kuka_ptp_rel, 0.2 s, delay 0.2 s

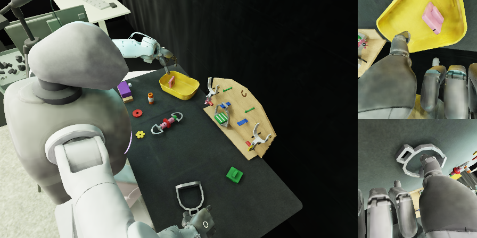R joints -6 -108 36 111 -73 -44 7, 257 -400 53, 14 36 -92, -93 37 1, 66, tips -58 -58 202, -56 -137 201, -27 -79 96, -7 -82 91, 12 -87 82. L joints 67 -59 23 76 -87 17 -27, 574 371 134, 10 -17 -98, 82 57 -1, 72, tips -60 54 197, -60 140 197, -26 79 97, -7 82 92, 11 86 82. Camera 86 -554 926, 32 54 -78, 86 -51 0

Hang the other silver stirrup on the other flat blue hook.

R: PTP_REL {A1 -0.18, A2 -0.07, A3 0.05, A4 0.03, A5 0.06, A6 -0.16, A7 0.13}
R: GRIP(68.9)
L: GRIP(75.1)
